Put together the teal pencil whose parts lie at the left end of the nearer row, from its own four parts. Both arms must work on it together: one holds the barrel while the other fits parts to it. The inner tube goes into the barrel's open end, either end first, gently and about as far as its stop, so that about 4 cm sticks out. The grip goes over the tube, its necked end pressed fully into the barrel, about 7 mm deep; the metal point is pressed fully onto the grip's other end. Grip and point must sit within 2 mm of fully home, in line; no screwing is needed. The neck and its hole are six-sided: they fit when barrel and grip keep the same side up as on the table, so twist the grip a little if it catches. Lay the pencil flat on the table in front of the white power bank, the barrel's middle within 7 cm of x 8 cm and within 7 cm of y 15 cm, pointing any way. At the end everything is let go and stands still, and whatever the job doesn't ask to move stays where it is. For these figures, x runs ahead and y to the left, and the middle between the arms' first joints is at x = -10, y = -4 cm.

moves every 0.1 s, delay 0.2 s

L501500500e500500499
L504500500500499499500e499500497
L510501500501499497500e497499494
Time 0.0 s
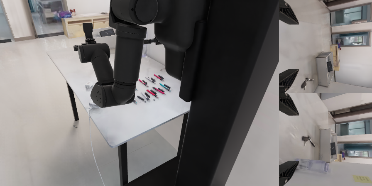C533 R514602580437529572576504565108e599595463 L423595529466523591594501535108e482595397

L517503500501499496500e496499491
L521506499500499494500e495498489
L527509497499499493500e494498487
L530514494498498492500e493497484
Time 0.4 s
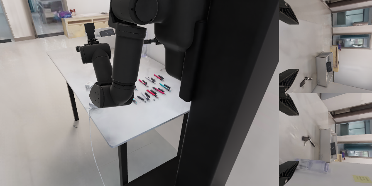C533 R514602580437529572576504565108e599595463 L427596529464524590593496538108e481595394

L536520490496498490500e493496483
L541524486494498489500e492496482
L545529481491499488500e492495482
L548534475489499487500e491494481
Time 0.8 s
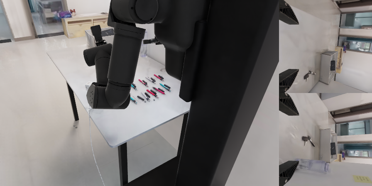C533 R514602580437529572576504565108e599595463 L439602526464532588589485542108e478594389

L550537468486499488500e491493481
L552540461484500489500e492493481
L552539455482501489500e492492481
L550537450481502490500e492492483
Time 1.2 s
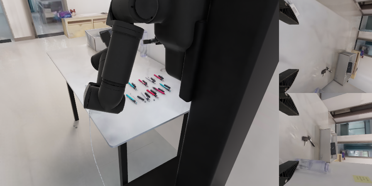C533 R514602580437529572576504565108e599595463 L458616515469553579584476549108e474591381

L547532448481503491500e492492484
L544529446481503492500e493492486
L538523448482503494500e494493487
L532518453484504496500e495494490
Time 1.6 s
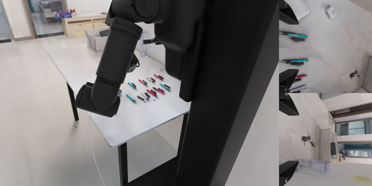C533 R514602580437529572576504565108e599595463 L477631494480577561581478554108e471588375

L526513460487504497500e495495491
L519509469490503497500e496496493
L511505482494501498500e498497496
L504502493e499499498
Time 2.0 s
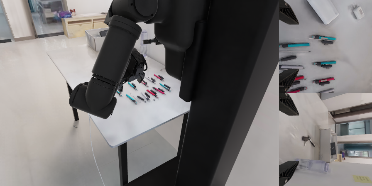C533 R514602580437529572576504565108e599595463 L489637476487589544583485554108e469586371

L502500498
hold
hold
hold
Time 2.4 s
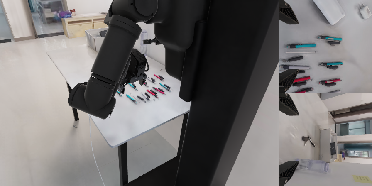C533 R514602580437529572576504565108e599595463 L491638473488591541583486554108e469586371

R490501496502497497462 L498507503496499501460
R480501493503494495462 L496513507492497502460
R470502488504492493467 L494518514489495502460
R466503487505491492482e514493529 L493520517488495502460
R472503488503492493500e517492529 L494515515491496501460
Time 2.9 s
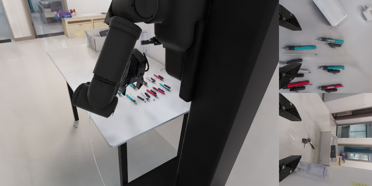C533 R509602579435530570573499569081e600595466 L489642474485594532581493558079e467587377

R475505489503492492500 L486515505494499504461e447474537
R470507485502491492500 L491512503499501504474
R473508485502492493500 L500509500500501501487
R474507485502493494500 L500507500500500500495
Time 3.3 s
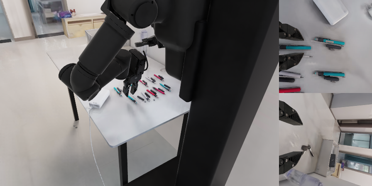C533 R498604573431534563564488576071e603593475 L487648478483596522578500562031e452582393

R472510483501492493500e496493521 L500506500
R475508484501493494500e497492522 L500505500e495496505
R476507486502493493500 L500503499e493495505
R472511482502492492500 L497501500
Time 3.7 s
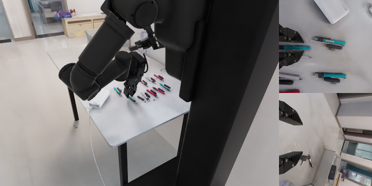C533 R487608567428540557554482582071e601591481 L488651478483596522578500562022e452582393

R475508484502492494500
R476507483501492494500 L499501499
R477508483502492493500 L498501499
R477506484502493494500 L498501499e493495504
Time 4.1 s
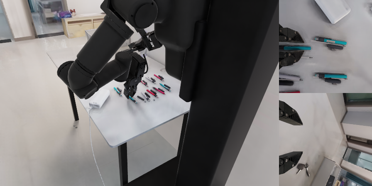C533 R477612560426547549542474587071e597588487 L487651478483596522578500562022e450581394

R486504490501495496500 Le492494505
R489503491501496497500e496493512 L499500501
R490504492502496497500e497493512 L500501501
R491504493502496496500 L500502500
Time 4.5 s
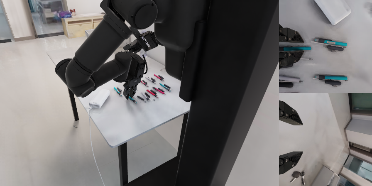C533 R470614555426550544534471589071e593587491 L487652477483596522578500562022e449579394

R492503494501497497500 L499503500
R493502495501497498500 L499503500
R493502495501497498500 L500503500e495496506
R494502495501498498500 L500502500e494495506
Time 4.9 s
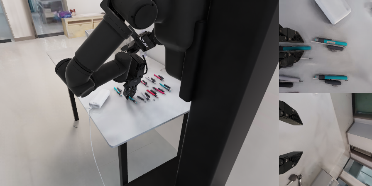C533 R467616552426552542528468590071e592585494 L487652477483596522578500562022e448579394

R494502495501498498500 L499502500
R495502495500498498500e497495508 L499503499
R497501498e499495507 L499503499
L499502499
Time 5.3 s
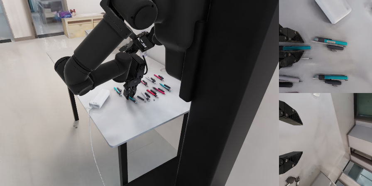C533 R465617550426554540525466591071e590584495 L487652478483596522579500562022e447578396

L499502499
L499502499
L499502499
L499502499
L499502499
L499502499
L499502499
L499502499
L499502499
L499502499
L499502499
R493503492501496497500 L499501499499500500478
R487507484502492494500 L499499499499500500478
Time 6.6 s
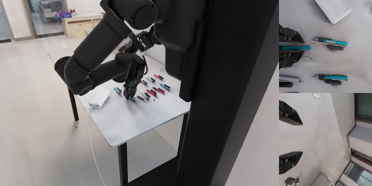C533 R464617550426554540524466591071e589583497 L487652478483596522579500562022e447578396

R481508477504488492500 L500499500500500500486
R478509473504487491500 L500500500500500500490
R483505480503491494500 L500500500500500500490
R484504480504489494500 L500500500500500500490e493494506
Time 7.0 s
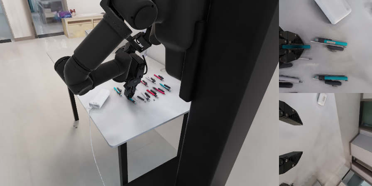C533 R460620543427560533509462592071e586580500 L487652477483596521578500562010e447578396

R484509475505486491500 Le493493507
R484508471506484490500 L500492500
R486507471505484489500 L500484500
R489507474505484489500 L497479493503504496490
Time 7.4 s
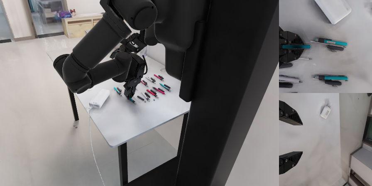C533 R454624534430567524489457589071e580575505 L487652477483596521578500562010e445576396

R490506475506484490500 L495479484506507491490
R494506475506484491500 L492487474506508489490
R496507474506483491500e485479512 L494494471506508488490
R498507476506483491500e486479511 L492497469505508488490
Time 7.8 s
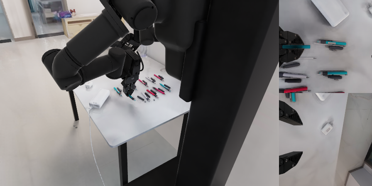C533 R451628523437576514462455581071e573568509 L486645473494596528583489555010e439569389

R500506477507483491500 L492497469506509488490
R502505477507483492500 L491497469506509488490
R504506476506483492500 L492497469505508488490
R506505478506483492500 L491497470506508488490
